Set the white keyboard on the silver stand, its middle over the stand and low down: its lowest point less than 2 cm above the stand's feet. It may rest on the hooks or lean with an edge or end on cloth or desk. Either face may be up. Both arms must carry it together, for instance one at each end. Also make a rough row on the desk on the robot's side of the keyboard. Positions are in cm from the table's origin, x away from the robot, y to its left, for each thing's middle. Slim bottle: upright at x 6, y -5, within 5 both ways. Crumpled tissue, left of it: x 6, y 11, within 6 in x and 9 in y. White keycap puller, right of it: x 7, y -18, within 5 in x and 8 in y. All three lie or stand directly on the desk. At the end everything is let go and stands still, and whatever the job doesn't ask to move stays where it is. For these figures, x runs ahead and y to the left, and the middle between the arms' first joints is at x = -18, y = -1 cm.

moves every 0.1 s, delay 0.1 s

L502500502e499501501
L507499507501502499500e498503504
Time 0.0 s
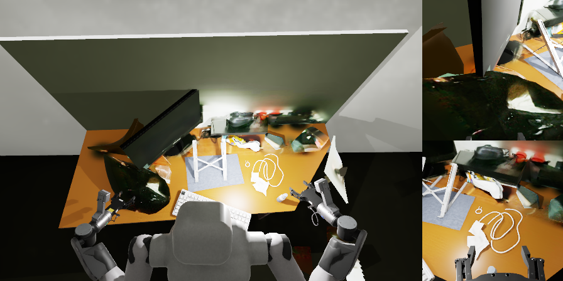C562 R604746322466558574591502541070e594739207 L394780317531558575593498464071e426751204

L516497514503505498500e495505508
L525496522504508497500e493508512
L533494528506510496500e491510517
L541491532507512496500e489512521
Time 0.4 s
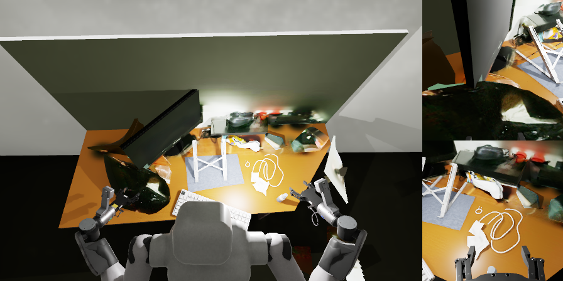C562 R604746322466558574591502541070e594739207 L402779323538554575590497456071e423753208

L548488535507514496500e487512525
L555484536508517496500e485512529
L560481535509519496500e484512533
L565479532509520497500e484510536
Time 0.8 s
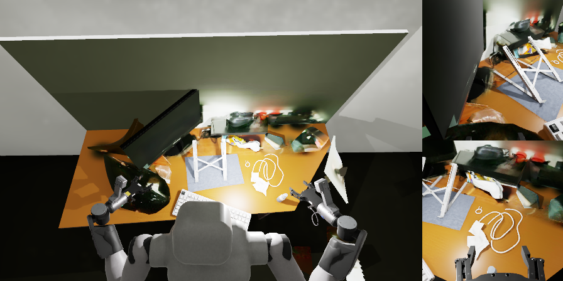C562 R604746322466558574591502541070e594739207 L421774337556544570579498438071e418757218

L569477527509521498500e483508538
L570476521509522499500e482505540
L570477515509523500500e481502543
L569480509508523502500e480499545
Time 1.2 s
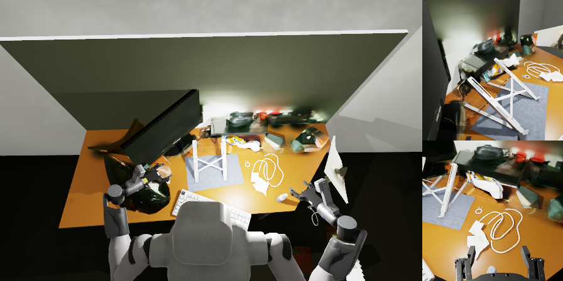C562 R604746322466558574591502541070e594739207 L449765348576535555557505418071e411760232

L566484502507523503500e480495545
L561488495507523505500e480491545
L554494490506523507500e480487544
L546499486505522508500e481483542
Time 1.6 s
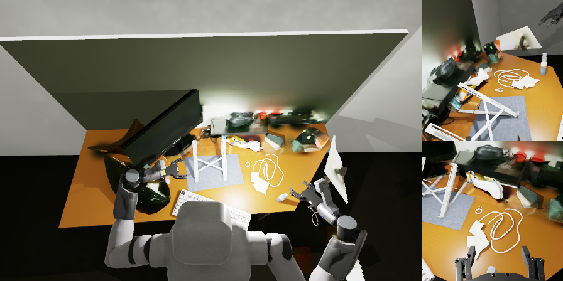C562 R604746322466558574591502541070e594739207 L475760348588536531527516405071e402758249

L537506483504520510500e481479539
L529512480503519511500e482476536
L519517481502517512500e482473533
L508521482501515513500e483471529
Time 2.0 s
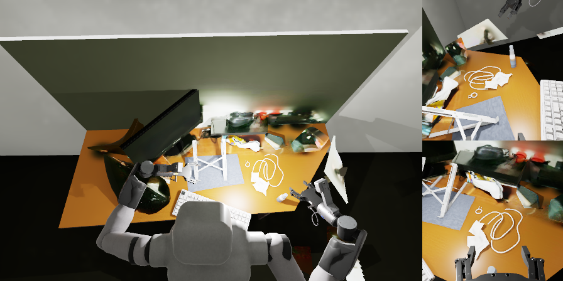C562 R604746322466558574591502541070e594739207 L489763341588547507497522402071e395749264

L499524484501513514500e484470524
L491526485500511514500e485469520
L484526487499509513500e485469516
L477526490499507513500e486469512
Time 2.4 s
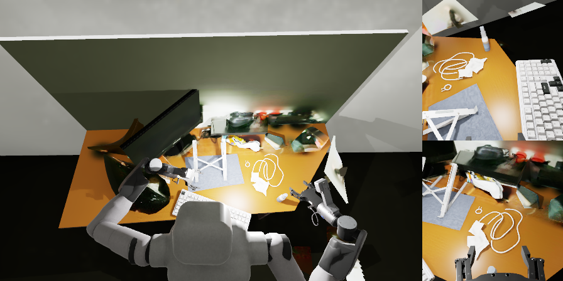C562 R604746322466558574591502541070e594739207 L489773334578562492475519405071e388738273

L473525492499505513500e487470508
L470523493498503512500e488472505
L468520494498502511500e490474502
L468518496498501510500e491476500
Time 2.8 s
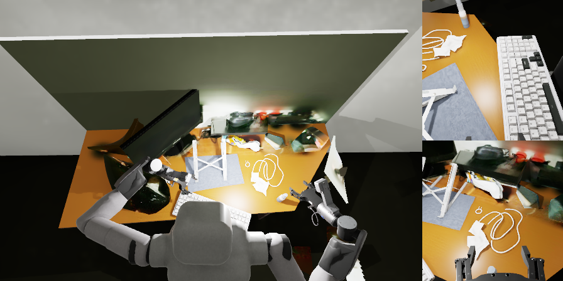C562 R604746322466558574591502541070e594739207 L478783329565574485466511406071e383726276

L469515496498500508500e492479498
L471513496498499507500e493481497
L474510497498498506500e494484496
L478508498498499505500e496487497
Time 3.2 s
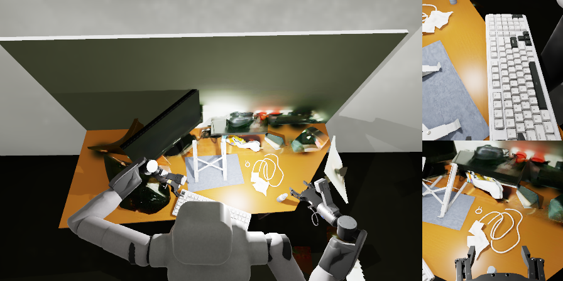C562 R604746322466558574591502541070e594739207 L466789327557580482465504406071e380718275

L482506498499499504500e497490497
L487504498499499503500e497493497
L492502499e498496498
L497500500e499498500
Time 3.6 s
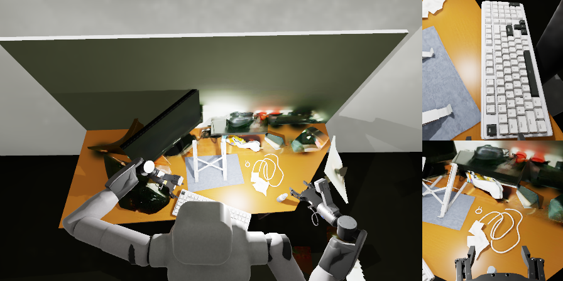C562 R604746322466558574591502541070e594739207 L460792326553583481466500406071e379715274

hold
hold
hold
hold
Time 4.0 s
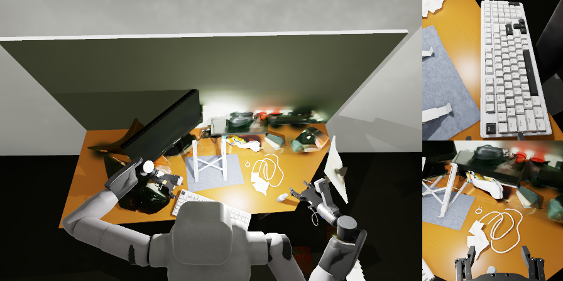C562 R604746322466558574591502541070e594739206 L460792326553583481466500406071e379714274

R497507498498500502500e499498498
R487524493494499507500e496494492
R473547484487499513500e491488485
R459565471481500519500e487481479
R446574457477501524500e483475475
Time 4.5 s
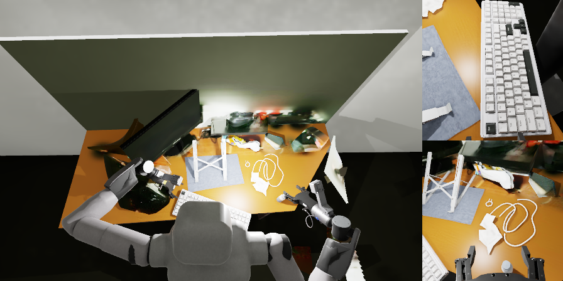C562 R597759318458561567590518540070e592735203 L460792326553583481467500406071e379714274

R437575444475502527500e481469473
R430568434473504528500e480465474
R429556429473506527500e479463477
R431540430475507525500e480464481
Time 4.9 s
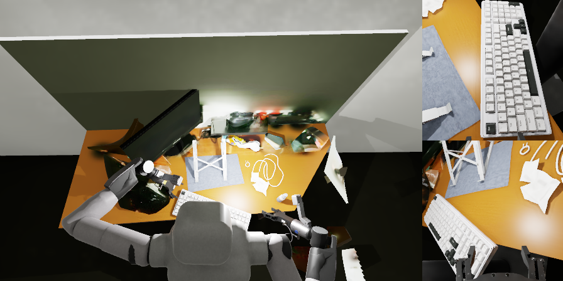C562 R572786295437562547576560523070e585724193 L460792326553583481467500406071e379714274

R438526438478507521500e482467485
R452515452482506516500e486473490
R470506471489504510500e492483494
R487501487496502504500e496492497
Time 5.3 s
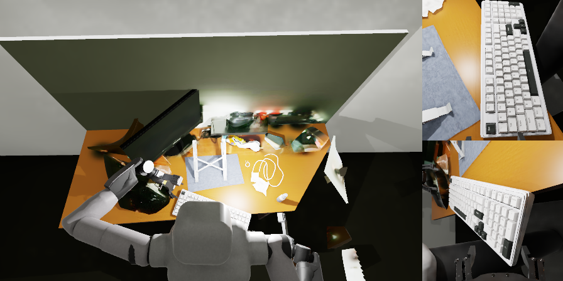C562 R551796273426556536559581496070e580713187 L460792326553583481467500406071e379714274

R496500496
hold
hold
hold
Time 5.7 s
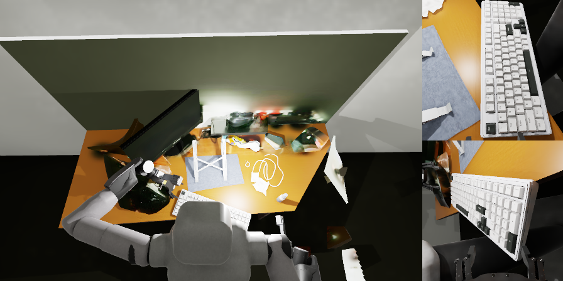C562 R549796271425555536557582494070e579711187 L460792326553583481467500406071e379714274

R499501500 L499506500501500504460
R498502501 L498511501503500507460
R498503501e488512499 L500512500503501508460
R499504501e485514498 L500512499503500508460
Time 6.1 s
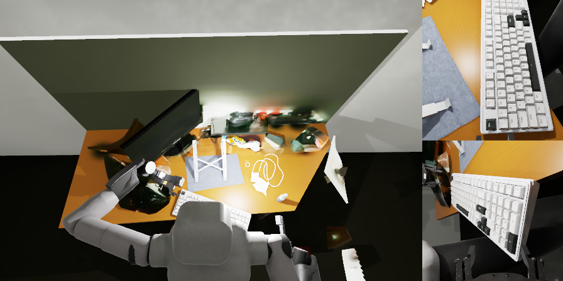C562 R548797271425555535557582494070e578712187 L458795326547587484467500406034e379715275

R500503504 L500512499503500508472
R500504502 L500513499503501509488
R499504501 L500513500504501509500
R499504501e492509500 L501512500504501508500e504497511
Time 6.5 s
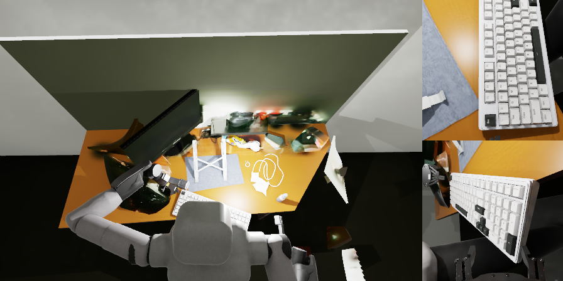C562 R547798272425555536557582494070e575716186 L457800327535593488467500405000e380716277

R499504501e490510500 L500512499503501508500e504496512
R499503503 L499512500503501509500
R499504501 L500512500503500508500
R498505500 L500512500503501508500
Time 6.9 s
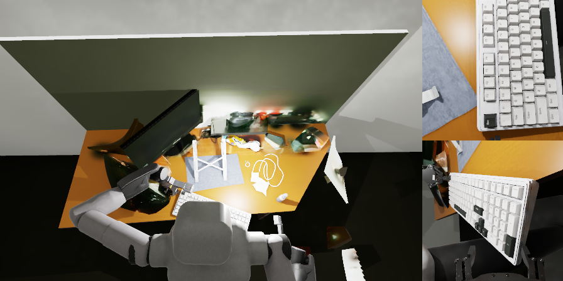C562 R547799272425555536557582494070e572718186 L456805327523597492467500405000e382715281

R498505501 L501512499503501507500
R498506502 L503512498502501506500
R498505502 L503508498501500504500
R498504501 L504505497
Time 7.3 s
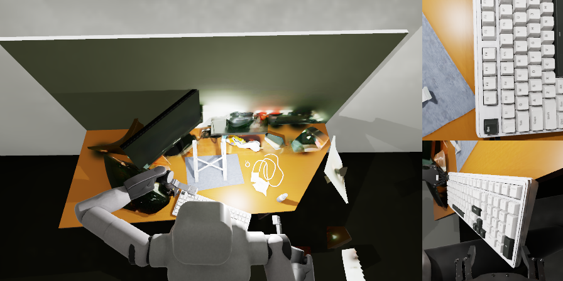C562 R546801272425555536557582494070e572719187 L456810327514599495467500406000e384717285

R498503501 L503503498
R498502501 L504502498e502495505
R497501502 L504501498e501494505
R496500502 L504499498
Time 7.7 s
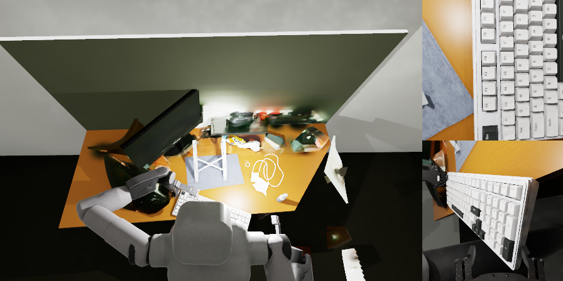C562 R545802272425555536557582494070e572720187 L457811326513599495468500405000e385717287

R495499503 L505499497
R494498504 L507499497
R493497504 L508499496
R492496505 L509499495
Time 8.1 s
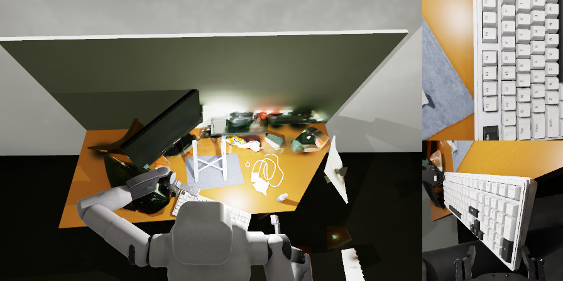C562 R545803273426557536558581493071e571720187 L457811326512599496469500405000e385717287

R491496506 L510498494
R490495506 L512498493500502498500
R490493506502499503500 L512497493500503498500
R490490505502499503500 L511496493499503498500
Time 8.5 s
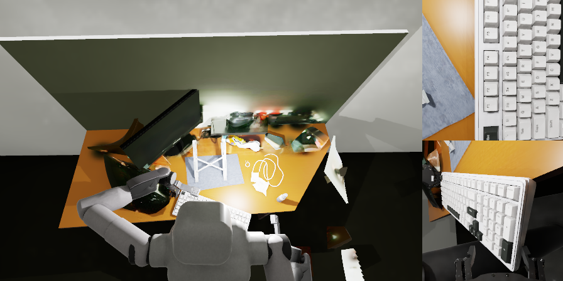C562 R545803273427558535559580492071e571721187 L457811327511599497469500405000e385716287

R490488505502499503500 L511493492499503497500
R491485505502500503500 L511491491498503497500e500493504
R492481505503500503500 L511488491498503498500e500491504
R492479506503500504500 L511486491499503498500
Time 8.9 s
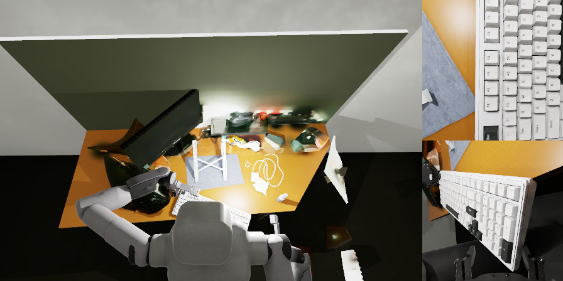C562 R544802272427559535560580492071e570720186 L457809327511599497469501405000e385715287

R492478506503500504500 L511485491499502498500
R491477506503500504500 L510485490498502498500
R491481506503500504500 L510490491498503498500
R491486506503499504500 L510495491498503498500
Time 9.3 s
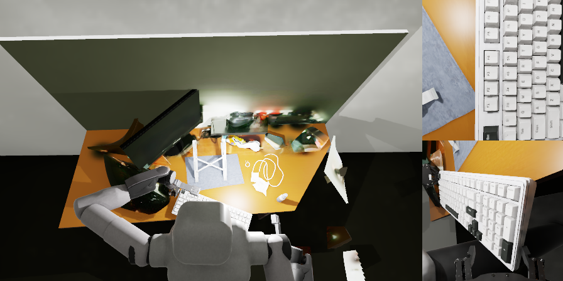C562 R545798272427559535560580491071e569717185 L457805327511599498469501405000e384713287

R491488506503499504500 L510497490498502498500
R491488507503499504500 L510497490498502498500
R491488507503500504500 L510497491498503497500
R491488507503500504500 L510498491498503497500
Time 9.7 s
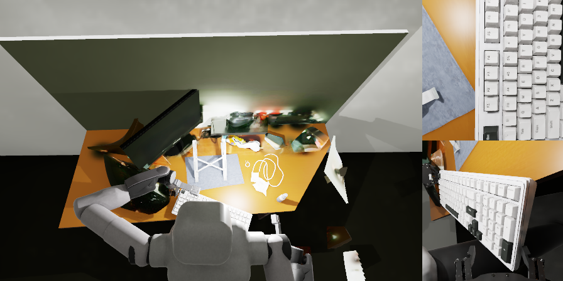C562 R545798272427559535560580492071e569717185 L458804327511599498469501405000e384713287

R491489507503500504500 L510498491498502498500
R491489507503499504500 L510498491498502498500
R491489507503499504500 L510498491498502498500
R491489507503500504500 L510498491498503498500
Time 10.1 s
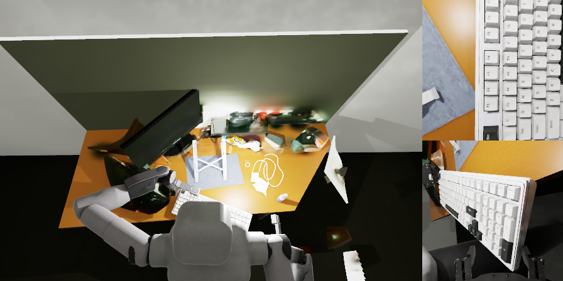C562 R545798272427559535560580491071e569717185 L458804327511599498469501405000e384712287

R491489507503500504500 L510498491498503498500
R491489507503500504500 L510498491498502498500
R491489507503500504500 L510498491498502498500
R491489507503500504500 L510498491498503498500
R493488513504498503500 L510495494499502498500
R495487518506497503500 L510492498501501497500
R496487522507497503500 L510490500502500497500
R495487521507498503500 L509491499502500497500
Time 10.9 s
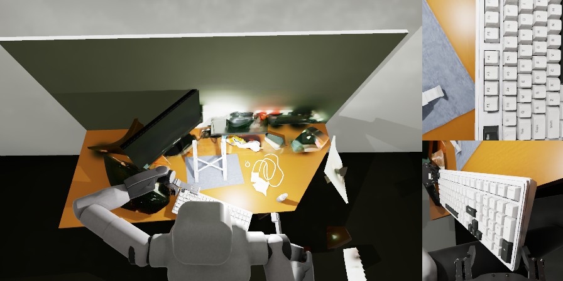C562 R545797275427559534561579494071e571719186 L457803328511599500470504405000e384712287

R495488520506498503500 L510491498502500497500
R495488520506497502500 L510491498501500497500
R496488521507497502500 L511491499502501497500
R495487520506498503500 L511491499502501498500
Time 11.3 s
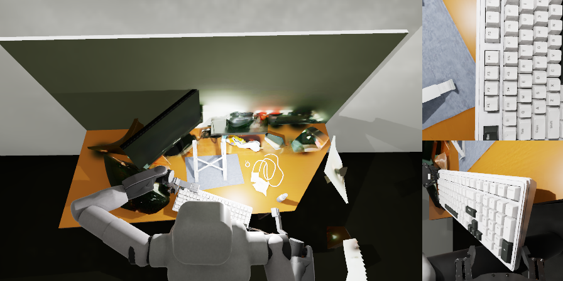C562 R546796280427558535562578500071e574723188 L457800332512599506474509404000e383711285

R495488519506498503500 L511491498502501498500
R495487520506497502500e514509507 L511491499502501497500
R495487521506497502500e516508508 L511491499502501497500
R494487518506497502500 L511492498502501497500
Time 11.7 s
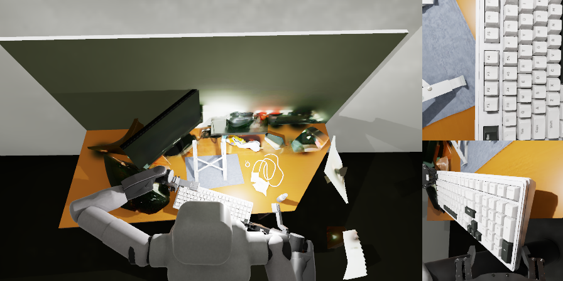C562 R548796286427558536563577505071e577727191 L457798334512599511477514404000e382711285

R494488518506497502500 L511492499502501497500
R495488519506497502500 L511492499502501498500e501496502
R495488520506497501500 L511491499502500498500
R494488518505498502500e515504508 L511492498
